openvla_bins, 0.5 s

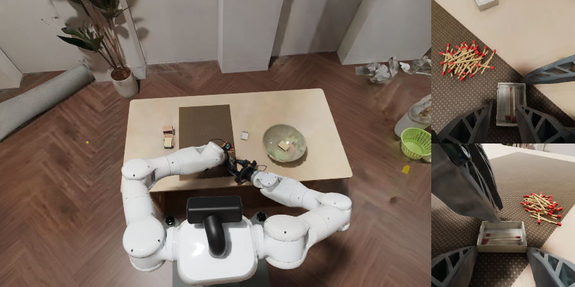R 87 111 1374, -62 -31 72, 70 -62 35, 49. L 55 84 1346, 32 13 94, 73 60 -33, 24. Camera 1262, -1 -49 -87

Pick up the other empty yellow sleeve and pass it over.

128 128 128 128 128 128 141 78 118 130 141 118 99 144
